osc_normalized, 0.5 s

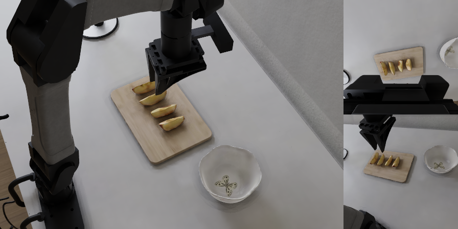R 248 118 118, 0 0 -100, 0 -100 0, 35. Camera 77 -465 856, 19 55 -81, 94 -33 0

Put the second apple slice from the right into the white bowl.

[0.042, -0.006, -0.069, 0.002, -0.012, -0.001, 0.05]
